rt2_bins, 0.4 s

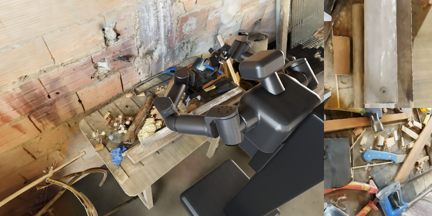R 540 -223 66, 18 62 -76, 97 -24 3, 107. L 388 31 59, -8 1 -100, 4 100 0, 96. Camera -222 693 1175, 49 -35 -80, -57 -82 0

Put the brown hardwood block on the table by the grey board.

0 128 128 128 128 128 128 0 127 128 110 128 129 123 30
